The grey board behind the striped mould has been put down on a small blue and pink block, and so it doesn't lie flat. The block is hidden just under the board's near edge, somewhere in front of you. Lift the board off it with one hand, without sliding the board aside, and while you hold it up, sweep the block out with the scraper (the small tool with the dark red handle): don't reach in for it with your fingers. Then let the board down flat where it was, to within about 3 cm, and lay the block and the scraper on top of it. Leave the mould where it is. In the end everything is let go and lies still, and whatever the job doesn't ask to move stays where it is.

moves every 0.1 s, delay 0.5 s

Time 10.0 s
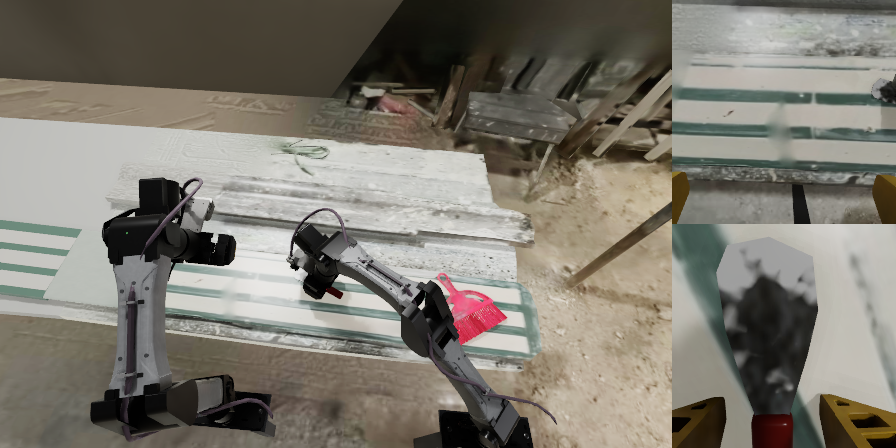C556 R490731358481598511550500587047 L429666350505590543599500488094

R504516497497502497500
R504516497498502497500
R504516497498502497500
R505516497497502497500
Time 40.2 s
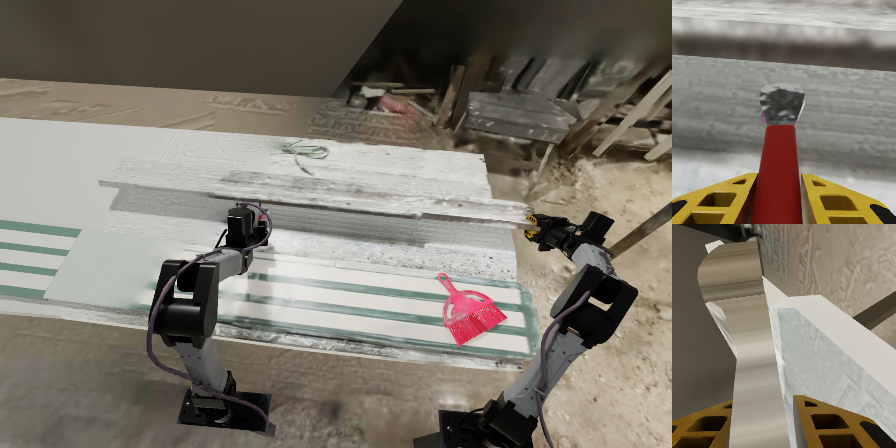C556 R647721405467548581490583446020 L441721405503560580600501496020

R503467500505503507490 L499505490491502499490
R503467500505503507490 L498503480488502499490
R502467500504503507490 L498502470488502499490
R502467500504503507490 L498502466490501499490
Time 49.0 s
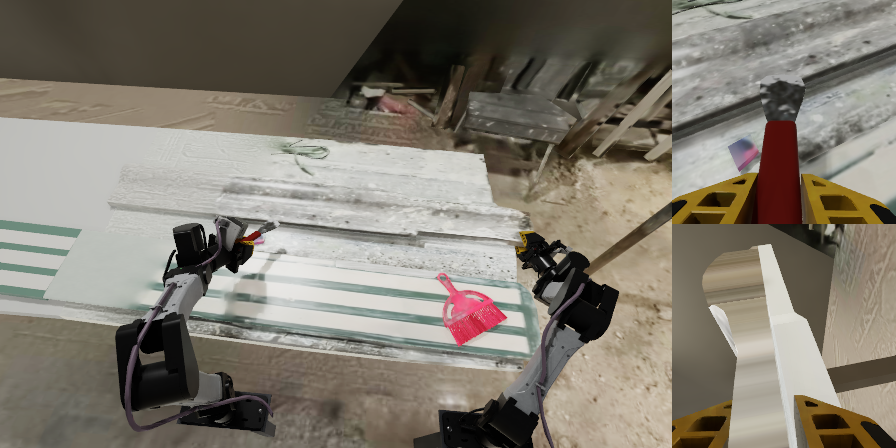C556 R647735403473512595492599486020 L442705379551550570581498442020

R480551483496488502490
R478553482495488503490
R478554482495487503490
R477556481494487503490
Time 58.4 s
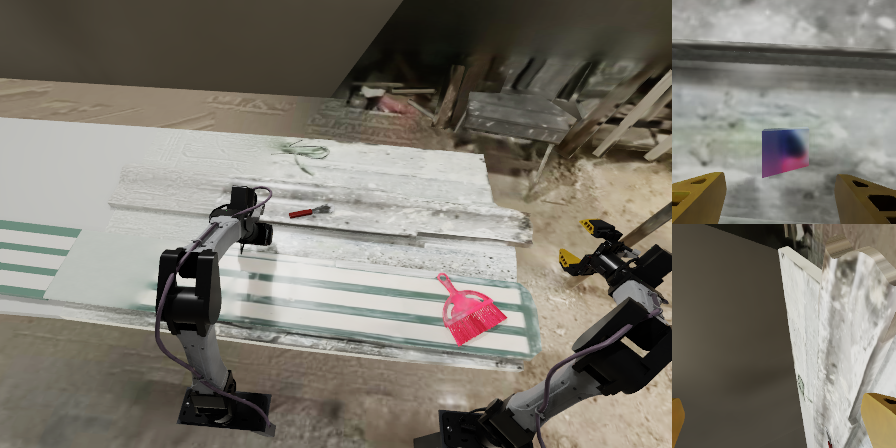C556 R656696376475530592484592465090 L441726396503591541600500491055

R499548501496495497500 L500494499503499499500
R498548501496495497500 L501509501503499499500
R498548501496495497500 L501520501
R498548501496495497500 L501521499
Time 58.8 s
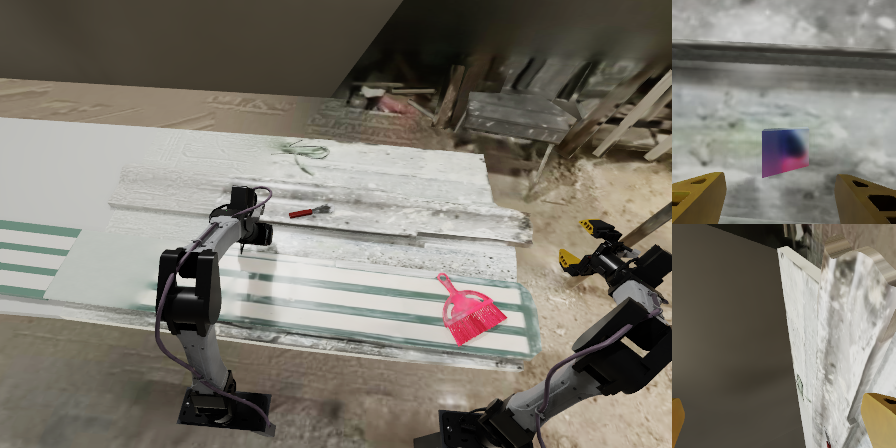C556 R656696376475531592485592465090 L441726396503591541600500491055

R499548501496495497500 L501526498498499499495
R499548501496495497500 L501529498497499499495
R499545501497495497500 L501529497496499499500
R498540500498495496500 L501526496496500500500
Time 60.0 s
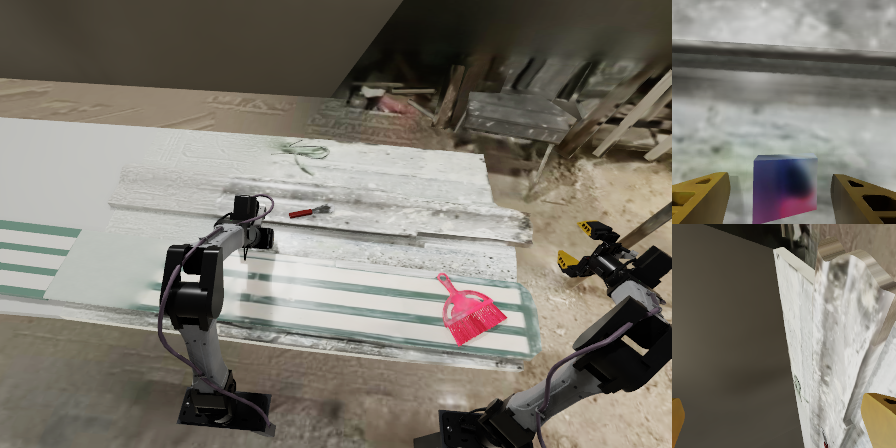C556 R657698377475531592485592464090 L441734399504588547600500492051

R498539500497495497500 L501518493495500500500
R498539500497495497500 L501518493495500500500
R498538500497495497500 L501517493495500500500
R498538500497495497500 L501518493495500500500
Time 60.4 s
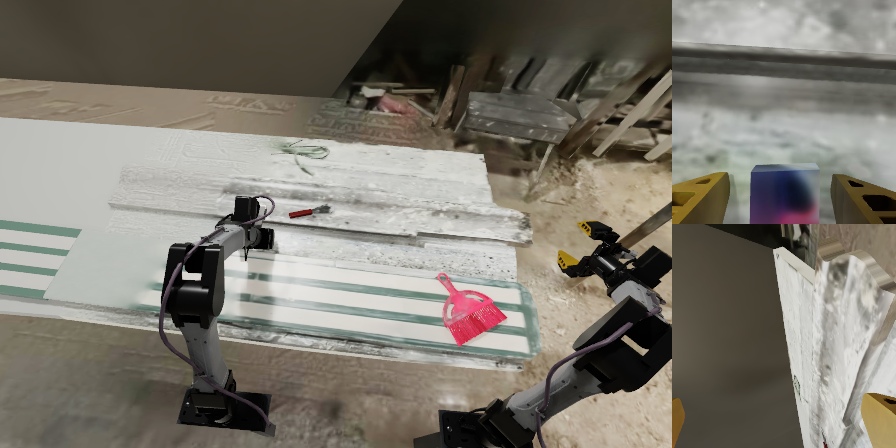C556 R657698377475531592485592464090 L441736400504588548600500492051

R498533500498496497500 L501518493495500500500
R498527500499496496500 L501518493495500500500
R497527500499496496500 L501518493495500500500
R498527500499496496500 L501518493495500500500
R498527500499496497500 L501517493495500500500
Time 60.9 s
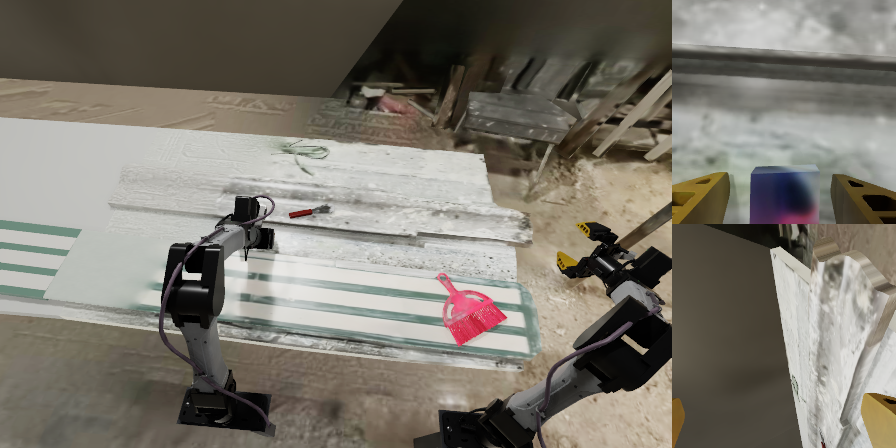C556 R657700377474532591485592463090 L441736400504588548600500492051

R498527500499496497500 L501517493495500500500
R498527500499496496500 L501517493495500500500
R498527500499496497500 L501517493495500500500
R498527500499496497500 L501517493495500500500
R498527500499496496500 L501517493495500500500
R498526500499496496500 L501517493495500500500
R498527500499496497500 L501517493495500500500
R498526500499496496500 L501517493495500500500
R498526500499496496500 L501517493495501500500
R498527500499496497500 L501517493495501500500
R498526500499496496500 L501517493495501500500
R498526500499496496500 L501517493495501500500
R498526500499496496500 L501517493495501500500
R498527500499496497500 L501517493495501500500
R498526500499496496500 L501517493495501500460
R498523500499496497500 L501517493495501500460
R498518499500496496500 L500517492495500500470
R498518499500497496500 L500517493495500500471
R497518500500497497500 L500517493495500500471
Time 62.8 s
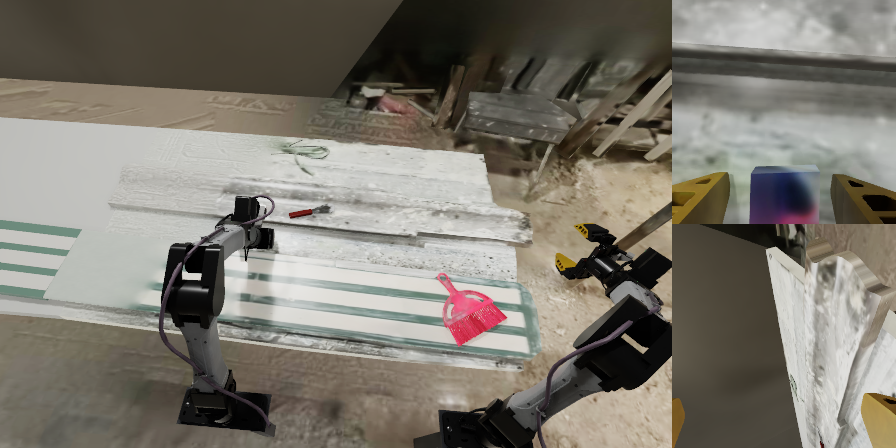C556 R657702377474533591485591463090 L441736400504588548600500492051

R497518500500497497500 L500511493495500500490
R497519499499497498500 L500507494495500500490
R497519498499497498500 L500492497496500500490
R497519498499497498500 L501477501497500500490
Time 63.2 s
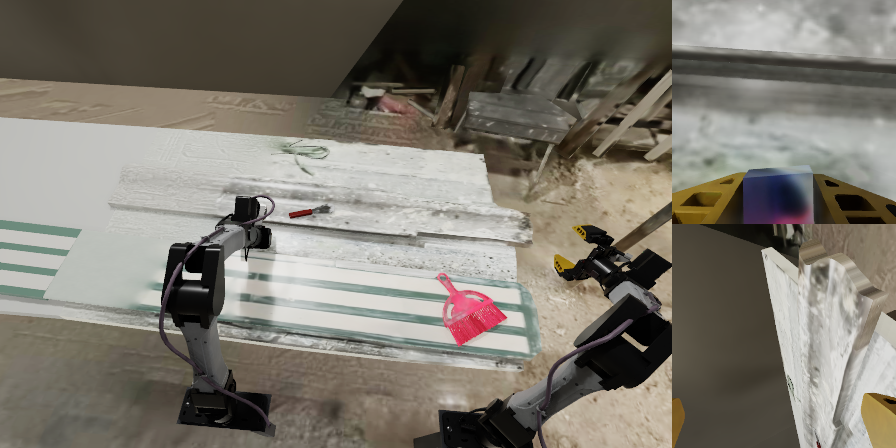C556 R657703377473533590485591462090 L441736400504588548600499492030

R497519499499497498500 L502462510
R496519499499497498500 L503448522503500500490
R497519499499497498500 L505450541507500500490
R497519498499497498500 L507461551508500500490
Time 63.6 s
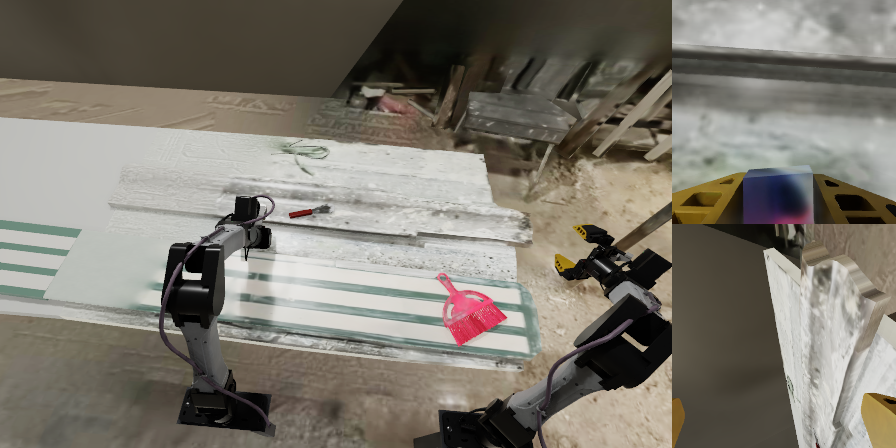C556 R657703377474533591486592463090 L441736400504588548600499492030

R497519498499497498500 L505479542506500500490
R497519499499497498500 L505490538503500500490
R496519499499497498500 L505490542503500500490
R497519499499497498500 L505486543505500500490
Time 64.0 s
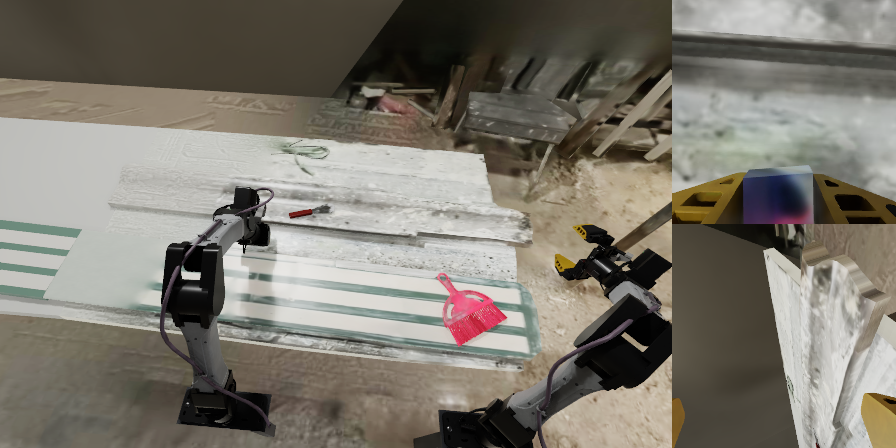C556 R657703377474533591486592463090 L441729399504592539600499492030

R497519498499497498500 L505491539506500500490
R497519498499497498500 L504497534505499500490
R497519499499497498500 L503497525504499500490
R496519499499497498500 L502502516503499500490
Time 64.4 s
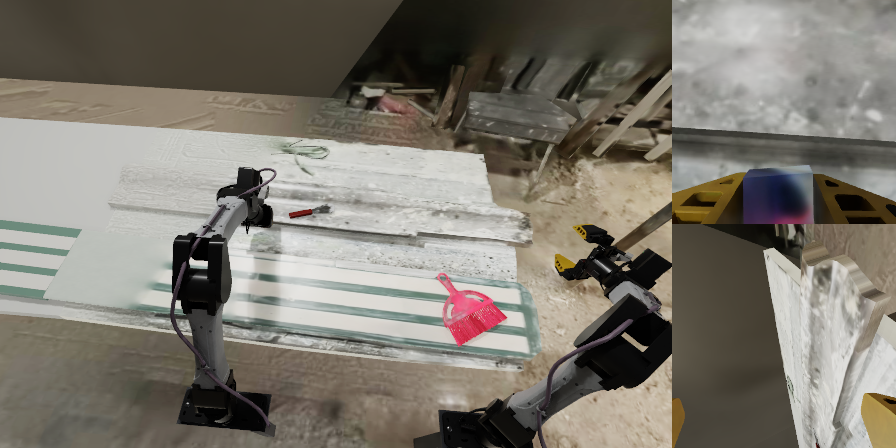C556 R657703377474533591486592463090 L443726412504592540600499492030

R496519499499497498500 L501502511504499500490
R497519498499497498500 L501500511505499500490
R497520498499497498500 L500502509504499500490
R497519499499497498500 L500507504
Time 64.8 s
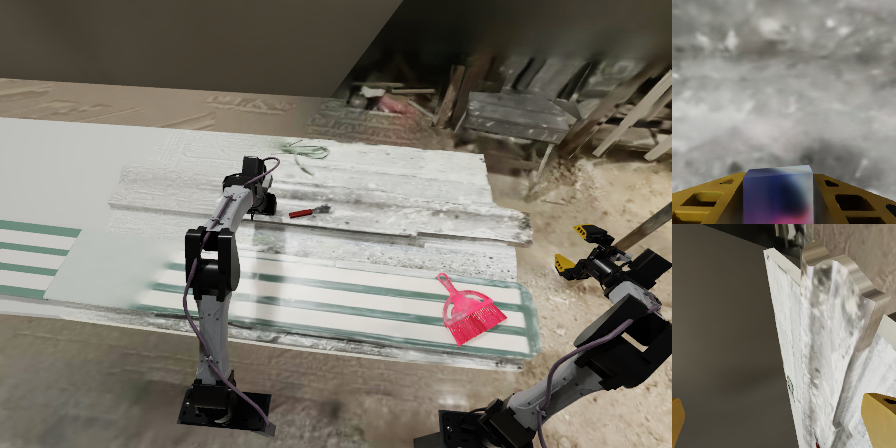C556 R657703377474533591486592463090 L444728423504591541600499491030

R496519499499497498500 L500510501
R497519499499497498500 L499511500
R497519499499497498500 L499510500
R497519498499497498500 L499513499
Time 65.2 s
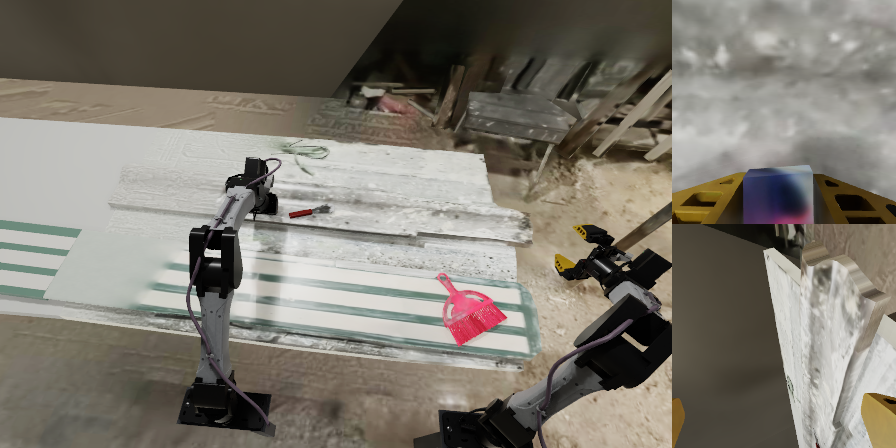C556 R657703377474533591486592463090 L445730425505590543600499491030

R497519498499497498500 L499516498
R497519499499497498500 L499516497
R496519499499497498500 L499516495
R497519499499497498500 L499516495
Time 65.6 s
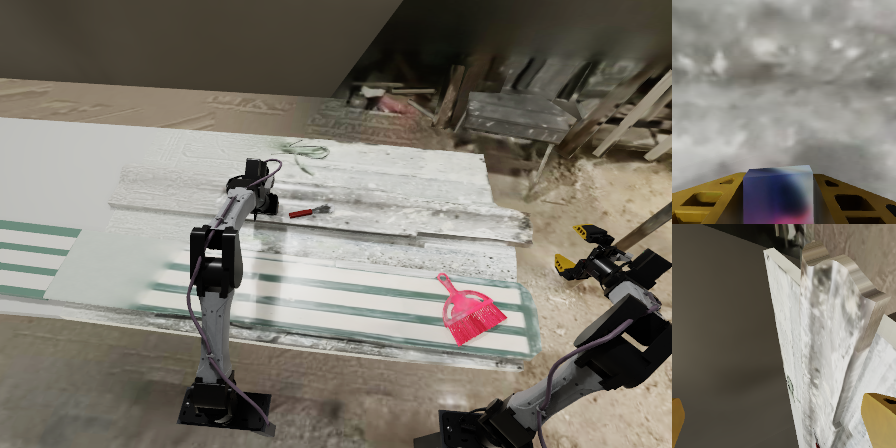C556 R657703377474533591486592463090 L445731426504589544600499491030

R497519498499497498500 L499516495
R497519498499497498500 L499516495
R497519499499497498500 L499516495
R496519499499497498500 L499515495
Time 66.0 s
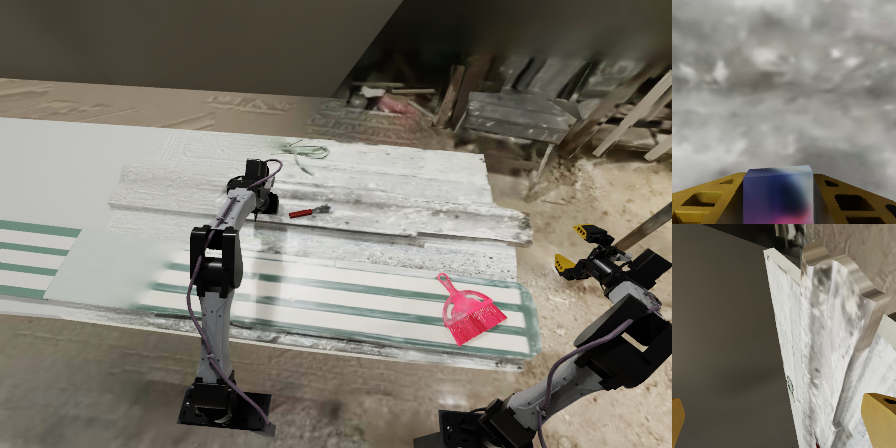C556 R657703377474533591486592463090 L445732427504589546600500492030

R496519499499497498500 L499516495
R497519498499497498500 L499516495
R497519498499497498500 L499516495
R497519498499497498500 L499516495
R496519499499497498500 L499516495
R496519499499497498500 L499516495
R497518499499497498500 L499515495
R497516499499497498500 L499515495
R497515499499497498500 L499515495
R497514499499497499500 L499516495
R497513499 L499515495
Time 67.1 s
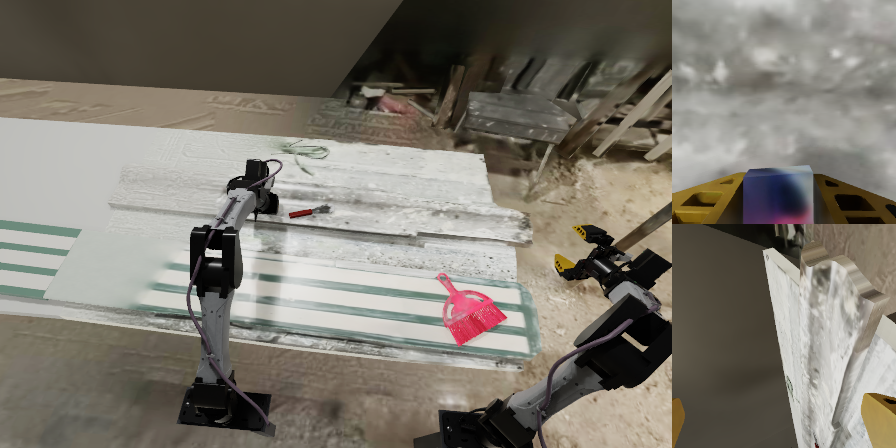C556 R657703377474533591487592463090 L445732427504589546600500492030

R498513499 L499516495
R498512499500498498500 L499515495
R498512499500498498500 L499516495
R498512499500498498500 L499515495
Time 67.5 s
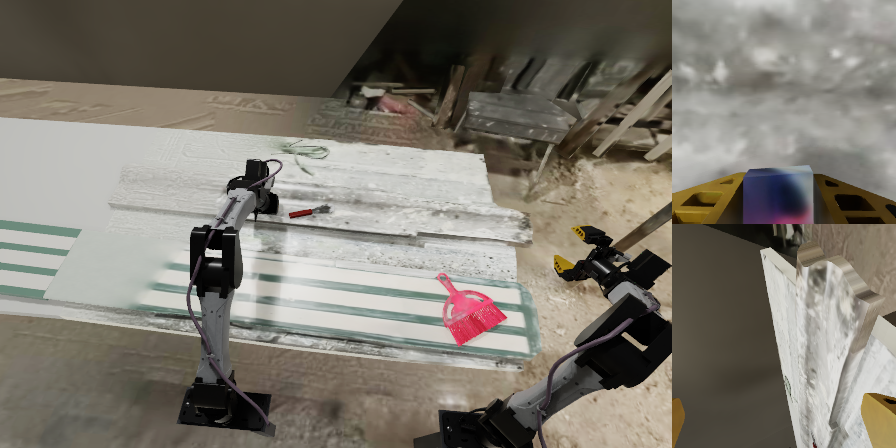C556 R657704377473533590487592462090 L445732427504589546600500492030

R498512499 L499515495
R497512499 L499515495
R497513499 L499515495
R497513499 L499515495497500500526
R498512499 L499515495497500500526
R498512499 L499515495497500500521
R498512499 L496515495497499500500
R498512499 L496514495497499500500
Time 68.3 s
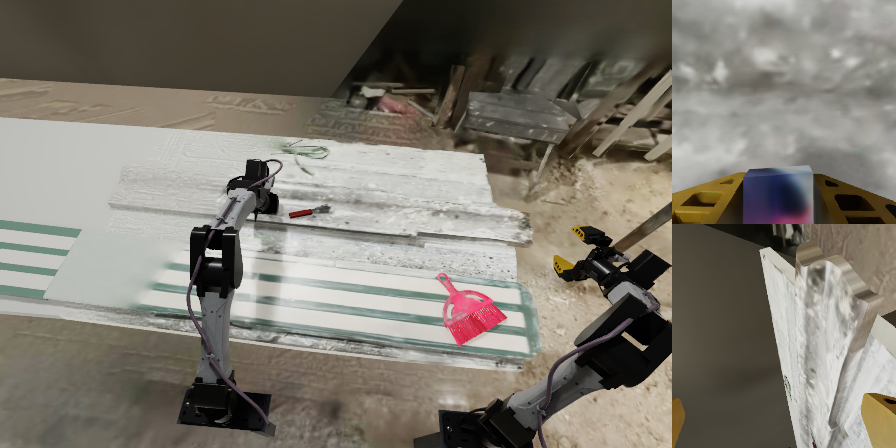C556 R657705377473533590487592462090 L445732427504589546600500492030

R498512499 L496515495497499500500
R498512499 L496509494497499500500
R498509499 L496504493497499500500
R498504500 L496489490497499500500
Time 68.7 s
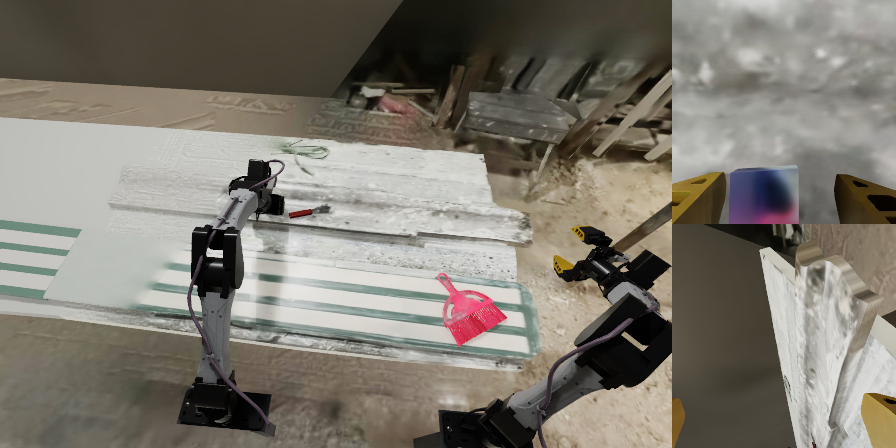C556 R657705377473533590487592462090 L446732427505588547600500491055

L496475487497499500500
L495458485
L494443486
L490429482506499499505
L486416478513498499505
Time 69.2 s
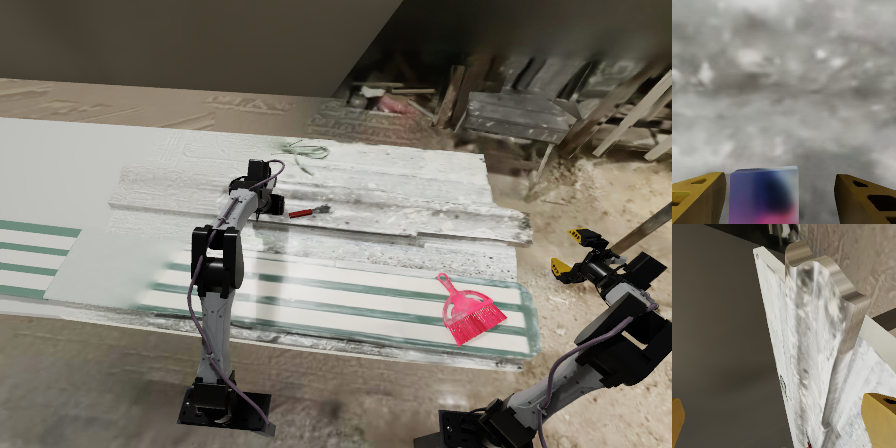C556 R656708376472534590488591461090 L446732427505588547600500491055

L478410462514498499507
L472416452514498499505
L470429449512498499507
L471439448510499499505
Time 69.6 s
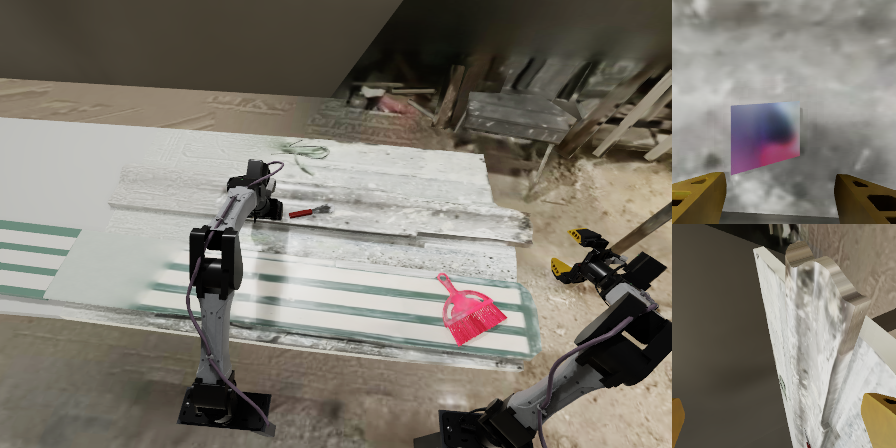C556 R656708376472534590488591461090 L446731419504593535600500490055

L479452460508500499505
L485462470507501499500
L492474484506502499500
L495483491504502499500
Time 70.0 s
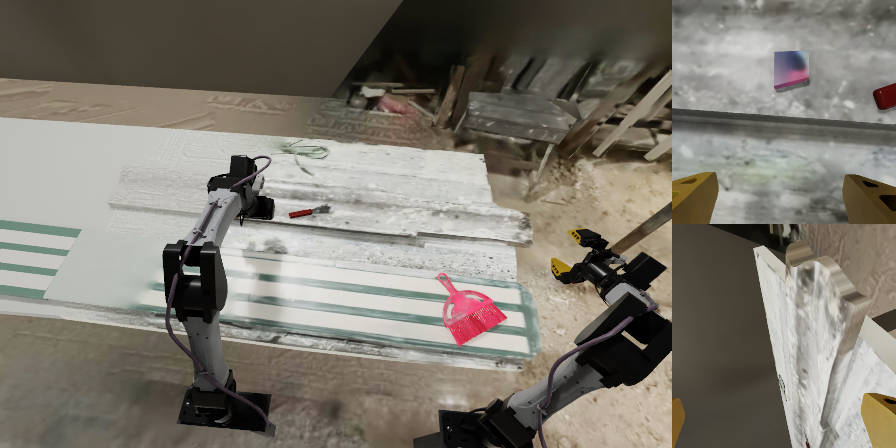C556 R656708376472534590489592462090 L440709405503590543600500493064

L497485495503502500500
L496485496504501500500
L496484497504501500500
L496484497504501499500
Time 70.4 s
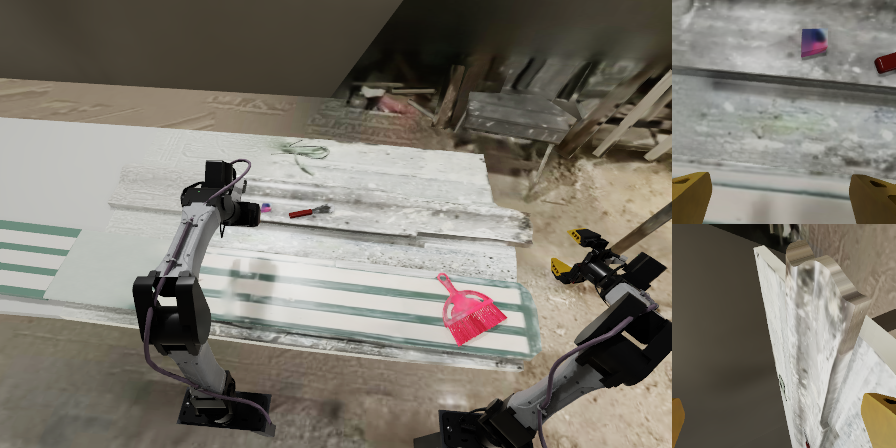C556 R656708376472534590489592462090 L434697393502588548600500495070

L496484498505501499500
L496483498505500499500
L496483498505500500500
L496483498505500500500
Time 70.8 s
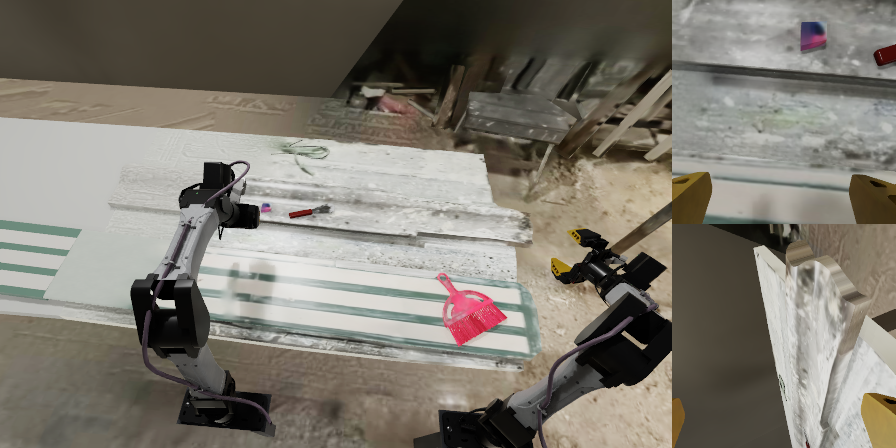C556 R656708376472534590489592462090 L434697392503588547600500494070

L496483498505500500500
L496483498505500500500
L496483498505500500500
L496485498504500500500
L497488499503500500500
L498495500
L499498501
hold
L499498501
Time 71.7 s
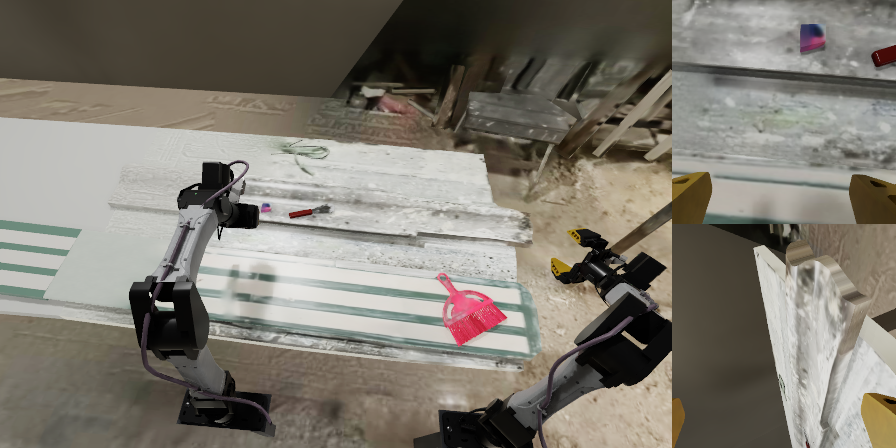C556 R656708376472534590489592462090 L434695392503587548600500494070

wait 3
L501498501
L501498501
hold
hold
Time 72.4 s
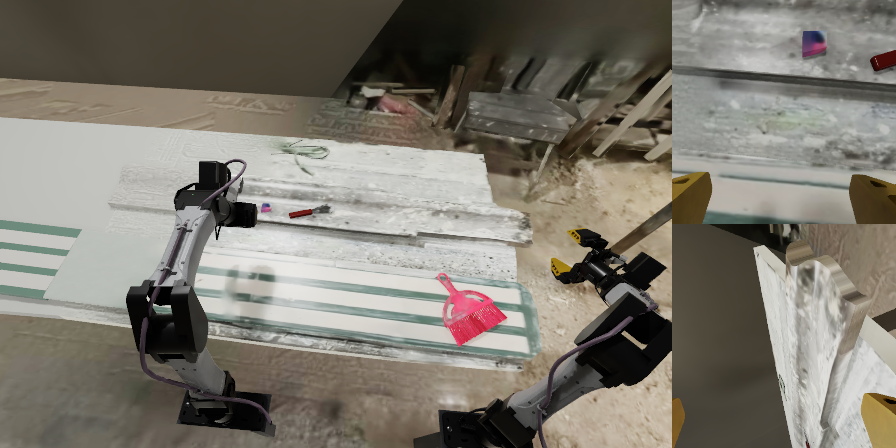C556 R656708376472534590489592462090 L433694391503587550600500494070

L501498501
hold
hold
hold
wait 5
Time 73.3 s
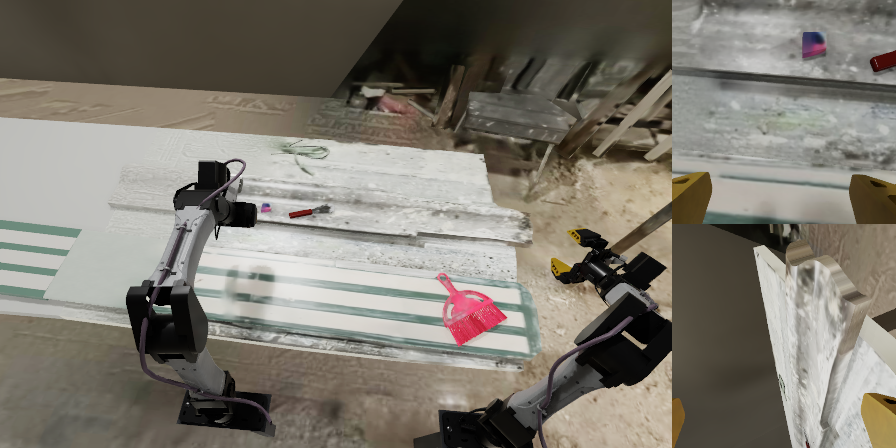C556 R656708376472534590489592462090 L433694392503587550600500494070

done
